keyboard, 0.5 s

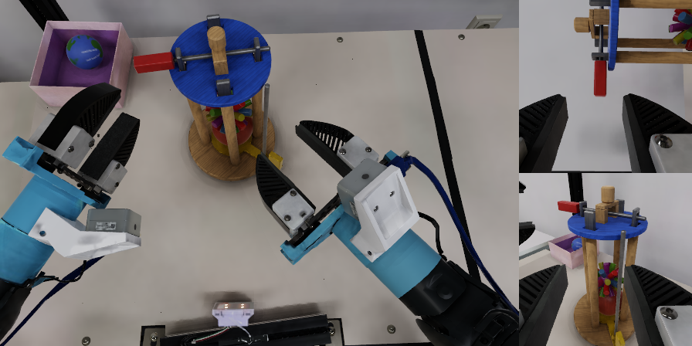R 32 387 167, -64 13 76, 76 0 65, 52. L -158 365 203, 46 0 89, 1 100 0, 47. Camera 622, 1 94 33, 100 -1 0

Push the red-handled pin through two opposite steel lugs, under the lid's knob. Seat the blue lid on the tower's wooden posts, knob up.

esc
